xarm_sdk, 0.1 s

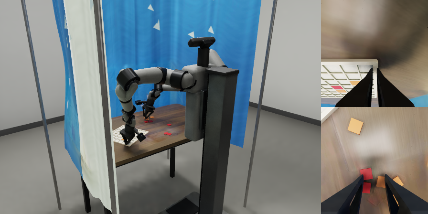R 501 6 39, 12 32 -94, 95 -32 1, 39. L 276 313 17, 24 9 -97, -35 94 0, 7. Camera -852 983 719, 72 -60 -34, -64 -77 0
right.set_servo_cartesian([501.0, 5.8, 39.1, 179.4, -19.8, 71.8])
right.set_gripper_position(373)
left.set_servo_cartesian([275.8, 313.1, 17.2, -179.8, 14.8, -159.4])
left.set_gripper_position(67)

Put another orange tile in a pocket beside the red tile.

right.set_servo_cartesian([510.2, -27.3, 36.4, 179.8, -20.0, 65.9])
right.set_gripper_position(378)
left.set_servo_cartesian([275.6, 313.1, 17.2, -179.8, 14.8, -159.4])
left.set_gripper_position(20)
